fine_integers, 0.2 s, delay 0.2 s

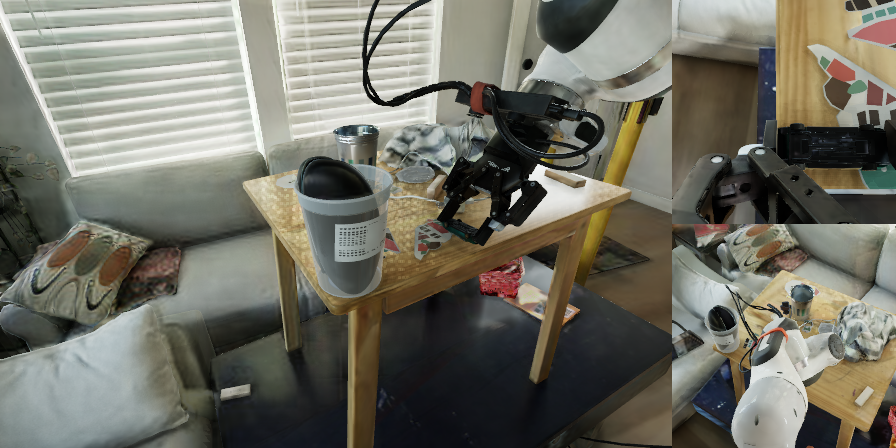R 403 185 23, 15 63 -76, 97 -23 -1, 69. Camera 163 590 284, 70 -53 -48, -63 -78 -7
40277,18486,2305,-20464,-16069,-7454,6850

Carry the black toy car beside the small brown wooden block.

39812,12461,8749,-22359,-17427,-4922,5296
